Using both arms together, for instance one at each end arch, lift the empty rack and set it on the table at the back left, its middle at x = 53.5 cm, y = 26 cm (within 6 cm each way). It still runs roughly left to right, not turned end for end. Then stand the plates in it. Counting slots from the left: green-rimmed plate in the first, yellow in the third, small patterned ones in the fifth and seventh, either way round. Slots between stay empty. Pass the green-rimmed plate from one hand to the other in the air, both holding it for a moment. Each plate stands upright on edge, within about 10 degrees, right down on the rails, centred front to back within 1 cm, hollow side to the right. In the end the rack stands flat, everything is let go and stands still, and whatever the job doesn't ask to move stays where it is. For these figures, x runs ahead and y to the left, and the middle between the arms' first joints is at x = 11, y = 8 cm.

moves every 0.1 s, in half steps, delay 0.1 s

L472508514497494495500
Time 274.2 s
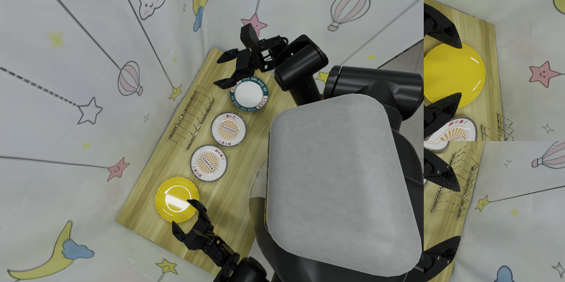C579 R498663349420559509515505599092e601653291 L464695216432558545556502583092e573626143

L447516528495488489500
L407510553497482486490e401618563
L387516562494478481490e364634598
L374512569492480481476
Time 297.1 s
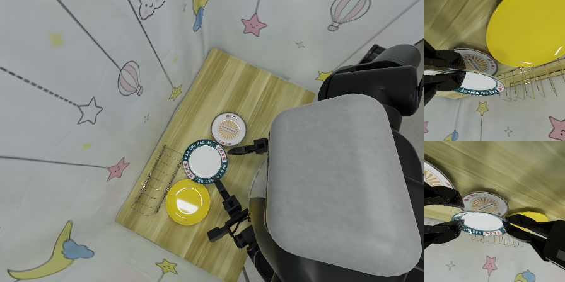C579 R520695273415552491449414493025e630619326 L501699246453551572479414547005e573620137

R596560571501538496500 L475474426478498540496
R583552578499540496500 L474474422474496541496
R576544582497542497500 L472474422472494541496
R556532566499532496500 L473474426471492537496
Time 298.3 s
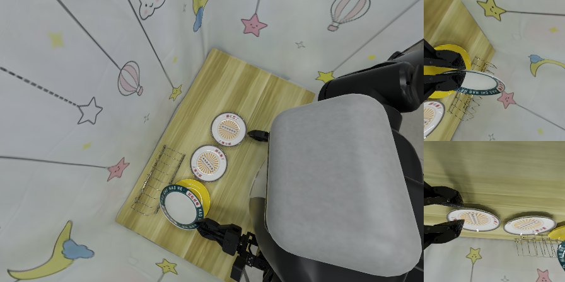C579 R543707296418552525450415515025e638614317 L482682203408531526516468593005e586608143

R506506501 L469478462464474522496
R506506501 L469480460466472522496e507538539
R506506501 L469482462466470520496e492544530
R506506501 L475486481474478514496
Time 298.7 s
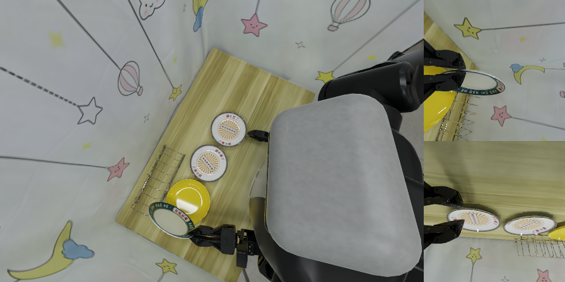C579 R543707296418552525450415515025e638614317 L476677194401517498498501600005e588615151

R506506501 L481488488484482510496
R506504501 L490494492491490506496e488520501
R506504501 L495498495e484512485
R504504501 L499500504
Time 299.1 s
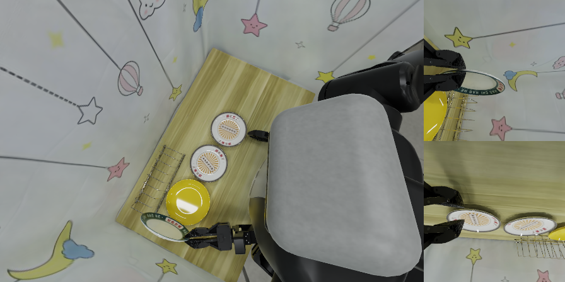C579 R543708296419552525450415515025e638614317 L473676192401512490491508599005e587619155

R502504502
hold
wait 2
L482504510
L464508520501502504496
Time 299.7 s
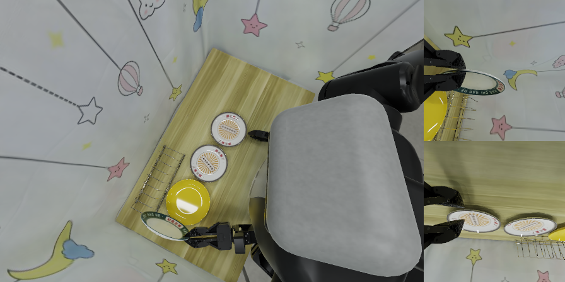C579 R543708296419553525450415515025e639614317 L472677193401512490491508599005e584622153

L453510527e451552482
L449512528501502504496e441554474
L446506533
L447508528
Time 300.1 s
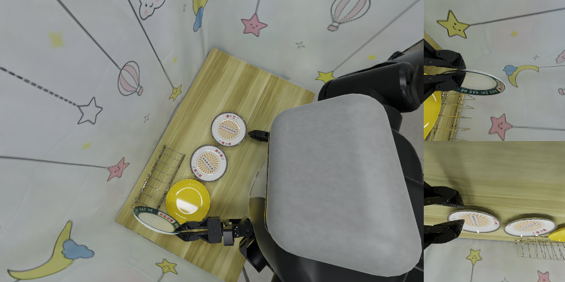C579 R543708296419553525449415515025e639614317 L462679199401510491492507599005e576630152

L448510526e443544492
L448508524e433546486
L447506530
L449508528
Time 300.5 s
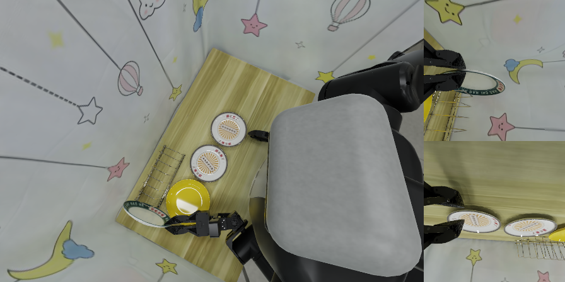C579 R543708296419553525449415515025e639614317 L453681203401510491492507599005e567638151

L455516520e442534498
L462522515e437530492
L472524514
L481526508500500498496
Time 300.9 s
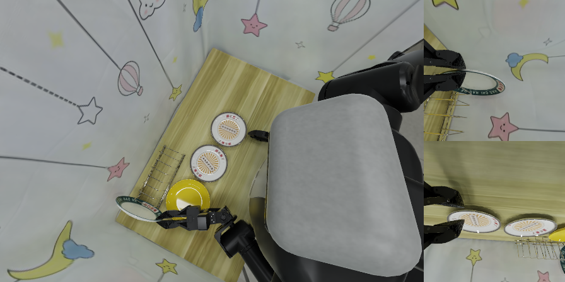C579 R543708296419553525449415515025e638614317 L444685207401509491492507599005e557644152

L490516502
L497504503e484504493
L500502500500500500514e486502491
L498500502498502500514
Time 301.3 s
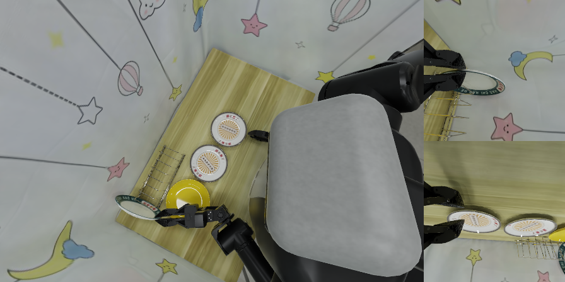C579 R543708296419553525449415515025e638614317 L443687207401510491491507599006e554645152

L500502500500500500511
L500502500500500500505
hold
hold
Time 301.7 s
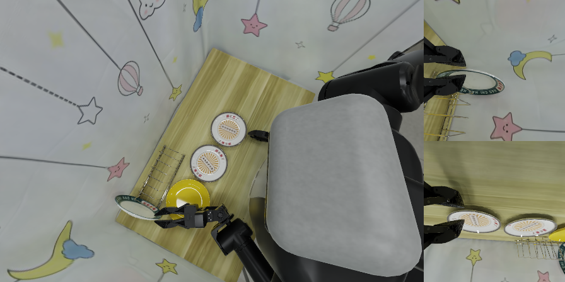C579 R543708296419553525449415515025e638615316 L443687207401510491492507599017e555644152

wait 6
R483510506500502500500 L531498499
R466520512500504500500 L562496501
R456520514 L589506468503496495500
R458520513 L598514435505492495500e538454457
R479512507500500500475 L600520416503490493500e533450454
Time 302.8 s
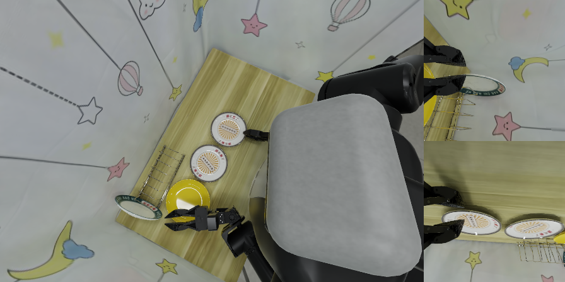C579 R537712298420553526449415516025e637618315 L456687203401510488489505599017e560641149

R500502500500500500475 L598524415503492493500
R507500496500500500483 L599522410505490493500
R503500497 L598524406503490493500
R500484498 L594522407503490493500
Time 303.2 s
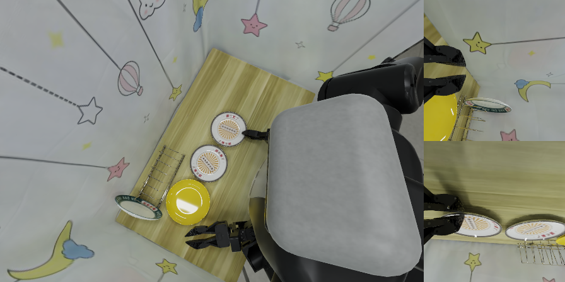C579 R537714299420554526449416515005e636619315 L478691183403515481481501598017e567630141

R498470498 L594522407503490493500
R497476497 L574516428501492496500
R499490496 L556514447501494496500e526476505
R499496496 L526506472e520486506
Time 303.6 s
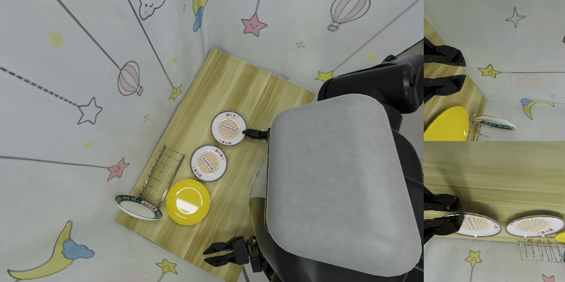C579 R537711299420553526449416515005e636618316 L493694168405518476475499597017e572624139

R500496498 L510504488
hold
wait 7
R488494482491500506497
R478488464482500512497
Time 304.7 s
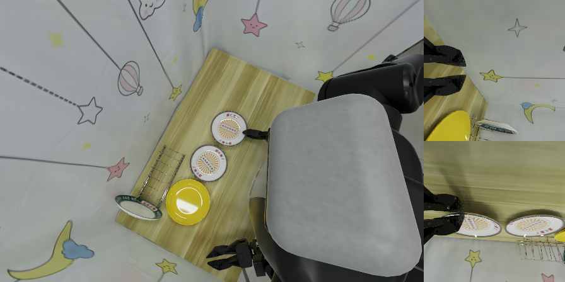C579 R536710297419553525450415518005e636618316 L495695167405519475474500597017e573623140

R465478444472498521497
R454474430464498524497
R450472431462498525497
R450472431461498527497
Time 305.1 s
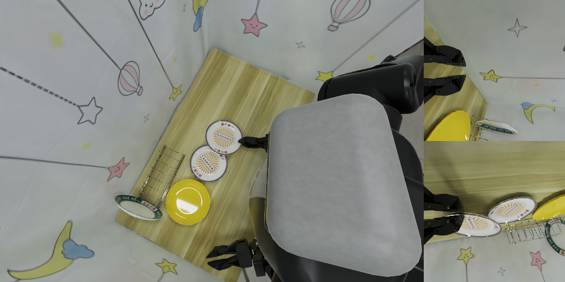C579 R527704283410543511464415539005e635620316 L495695167405519475474500597017e573623140

R452474433461498525497
R452476431460498523497
R452476433460500523497
R453478435460500523497
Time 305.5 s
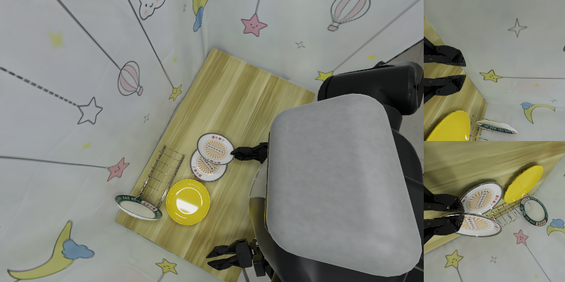C579 R518698268404527499479426563005e632626313 L495695167405519475474500597017e573623140

R453478437460498521497
R452478439459498519497
R452476443457498518497
R455478444457498518497
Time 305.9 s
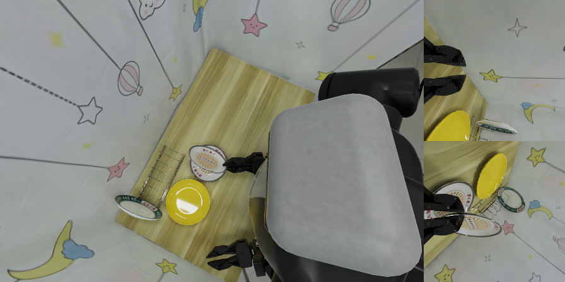C579 R510693257401513493487444582005e626634308 L495695167405519475474500597017e573623140

R457480452458498515497
R457480454456498514497
R459480462455496510497
R460484468457496508497
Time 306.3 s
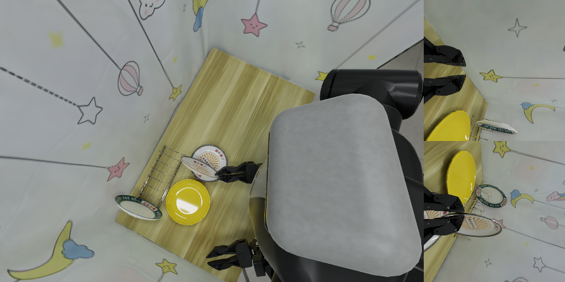C579 R500687247401498490490477597005e617643302 L495695167405519475474500597017e573623140

R471488480466496503497
R480492486474494502497
R490496492486496501497
R494500493e500502490
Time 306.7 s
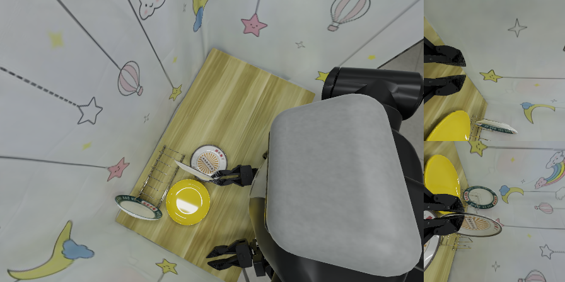C579 R496685245401494489489496599005e612647300 L495695167405519475474500597017e573623140

R499500494
hold
R501500496
R501498494
